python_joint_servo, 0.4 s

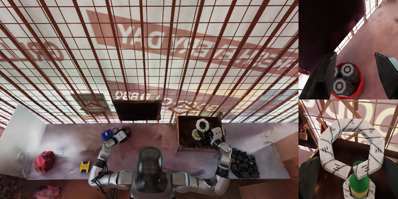R joints 3 -73 -52 -2 66 48 47, 292 -307 275, 85 43 -30, 41 -90 -12, 74. L joints -6 69 8 -19 -38 16 -36, 306 181 142, 68 -60 -42, -73 -60 -31, 49. Camera -89 0 1191, 54 3 -84, 4 -100 -2
right.servo_j([0.055, -1.281, -0.915, -0.040, 1.154, 0.841, 0.823])
right.gripper.move(0.074)
left.servo_j([-0.097, 1.199, 0.135, -0.323, -0.659, 0.277, -0.629])
left.gripper.move(0.049)

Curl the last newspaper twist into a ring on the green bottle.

right.servo_j([0.120, -1.241, -0.897, -0.125, 1.023, 0.763, 0.783])
right.gripper.move(0.034)
left.servo_j([-0.281, 1.364, 0.033, -0.011, -0.761, 0.509, -0.874])
left.gripper.move(0.050)
